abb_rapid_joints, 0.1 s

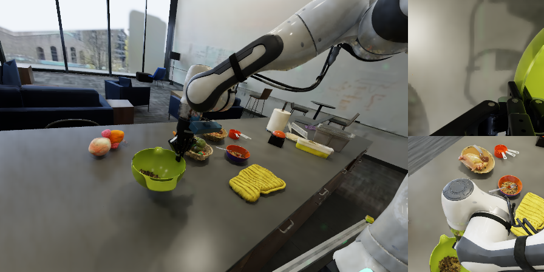R joints 22 28 12 -109 3 137 9, 509 363 117, -7 10 -99, -37 92 12, 5. Camera 25 572 476, 77 -47 -42, -43 -88 21
MoveAbsJ [22.2,28.3,11.7,-109.2,3.1,137.5,8.9], vmax, fine, tool0;
g_MoveTo 5.2;

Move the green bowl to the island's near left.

MoveAbsJ [25.6,25.1,14.9,-115.1,-1.2,139.7,2.3], vmax, fine, tool0;
g_MoveTo 0.0;
